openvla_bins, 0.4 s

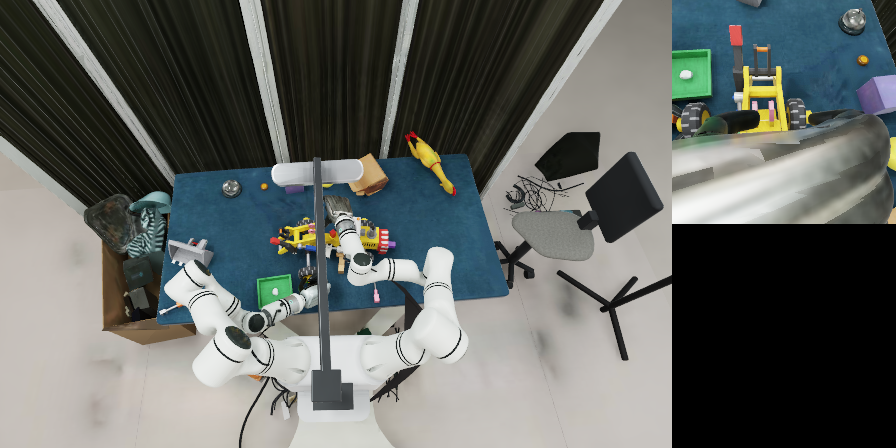R -55 -26 1305, -70 25 67, 1 -94 35, 46, tips -8 85 130, -20 124 150, -18 82 83, -33 77 73, -53 77 67. L -89 193 1372, -27 -30 92, 96 4 29, 24, tips -5 94 135, 14 115 159, 19 77 104, 39 77 99, 54 76 80. Camera 1356, 0 -45 -89

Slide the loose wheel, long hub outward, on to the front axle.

128 141 135 116 124 121 111 128 128 128 128 128 128 128 128 128 128 128 128 128 128 128 128 128 128 128 128 128 0 128 128 128 128 128 128 128 128 128 128 128 128 128 128 128
